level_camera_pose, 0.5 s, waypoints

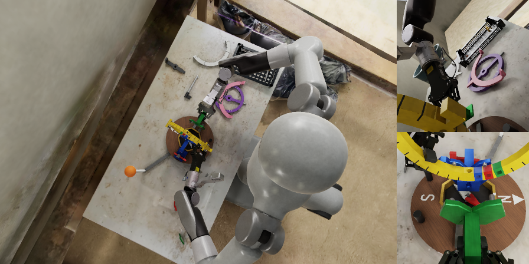R 17 1332 254, -44 57 -69, -85 -1 53, 21. L 10 1302 105, 23 29 93, 59 72 -37, 20. Camera 1434, 0 99 13, 100 0 0
R504833314456557431415499553021 L502825276523529593559572463020

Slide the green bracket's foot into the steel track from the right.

R505832313455556431416500555000 L502825276523529593558572463000
